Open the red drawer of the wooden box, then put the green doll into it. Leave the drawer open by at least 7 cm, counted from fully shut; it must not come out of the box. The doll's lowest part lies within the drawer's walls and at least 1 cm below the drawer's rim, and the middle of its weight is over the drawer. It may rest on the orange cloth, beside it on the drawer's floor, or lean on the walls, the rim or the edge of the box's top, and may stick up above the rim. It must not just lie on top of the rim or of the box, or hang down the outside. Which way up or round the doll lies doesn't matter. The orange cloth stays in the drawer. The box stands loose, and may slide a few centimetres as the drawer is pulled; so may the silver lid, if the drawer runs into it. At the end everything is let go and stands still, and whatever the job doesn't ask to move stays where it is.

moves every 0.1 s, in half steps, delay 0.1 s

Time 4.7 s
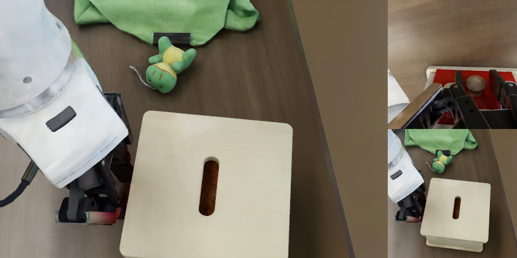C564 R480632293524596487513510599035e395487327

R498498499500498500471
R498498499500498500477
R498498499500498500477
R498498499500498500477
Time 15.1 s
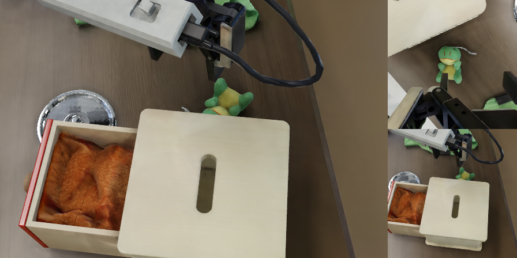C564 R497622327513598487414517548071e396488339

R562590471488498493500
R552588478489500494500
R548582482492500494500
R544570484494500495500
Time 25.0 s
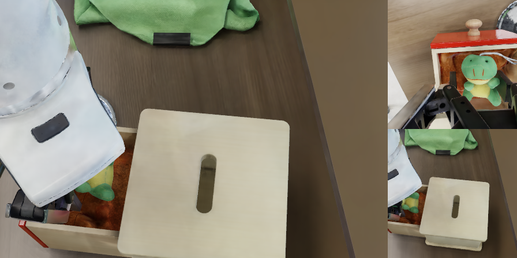C564 R469619293500600500516500599052e386479331

R496410499500500503513
R489380501500498503535
R482360503500498503525
R478372508500498503524
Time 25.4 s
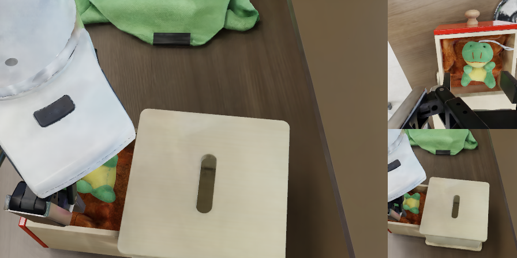C564 R473610292501600500517500599069e383476330

R475394508499498504516
R472434509499498504507
R474464507
R475484505498498506500
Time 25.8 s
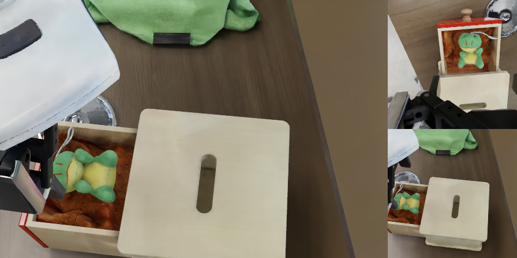C564 R473596293502600501517499599089e375472331

R473492504498498506500
R475492503498498506500
R475492503499498504500
R479490504
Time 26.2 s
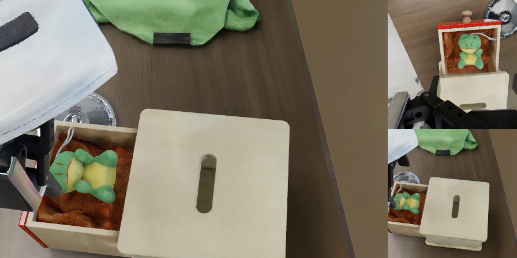C564 R472595293501600500517500599089e374471331

R483490505
R488490506
R493494505
R497496503
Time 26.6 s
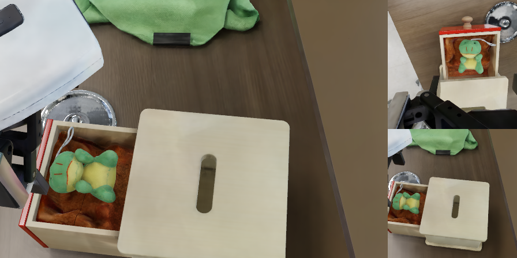C564 R470594293500600500516500599089e373470331

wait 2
R504504498
R504504498
R504504498
R504504498
R504504498
R504504498
R504504498
R504504498
R504504498
R504502498
R504502498
R504500498
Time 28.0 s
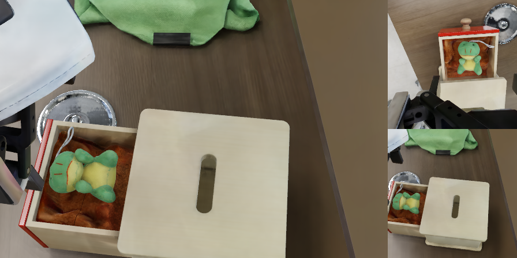C564 R469594293500600500516500599089e372470331

R504500498
R504500498
R504500498
R504500498
R504500498
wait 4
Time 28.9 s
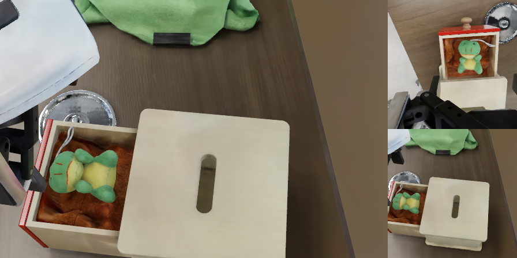C564 R470594293500600500516500599089e373470331

hold
hold
hold
hold
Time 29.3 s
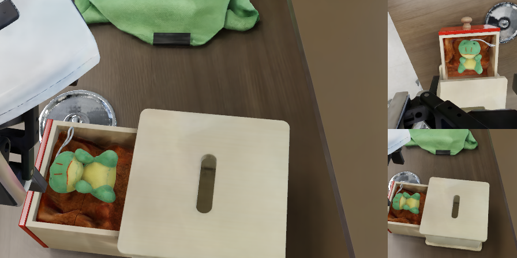C564 R470594293500600500516500599089e373470331

done
